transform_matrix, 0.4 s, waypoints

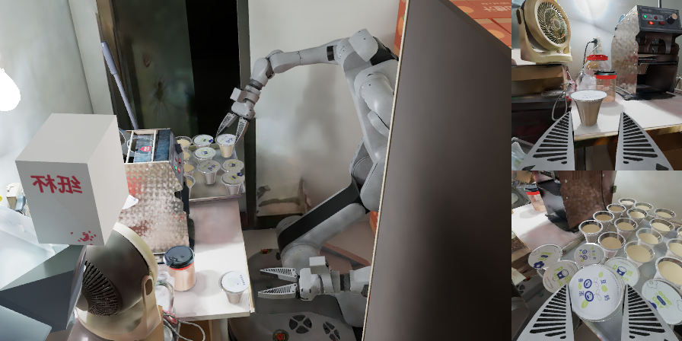R 434 -356 145, 52 47 -72, 67 -74 0, 93. L 370 397 61, 98 -18 -10, -18 -98 0, 82. Camera 521 1568 1298, -9 -82 -56, -99 11 0
right matrix: 0.527 0.675 0.517 0.434 0.486 -0.738 0.467 -0.356 0.697 0.005 -0.717 0.145; gripper: 0.093
left matrix: 0.099 -0.184 0.978 0.370 -0.018 -0.983 -0.183 0.397 0.995 0.000 -0.100 0.061; gripper: 0.082

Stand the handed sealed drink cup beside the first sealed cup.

right matrix: 0.522 0.688 0.504 0.433 0.498 -0.725 0.475 -0.296 0.693 0.002 -0.721 0.193; gripper: 0.090
left matrix: 0.102 -0.268 0.958 0.350 -0.029 -0.964 -0.266 0.299 0.994 -0.001 -0.106 0.082; gripper: 0.100
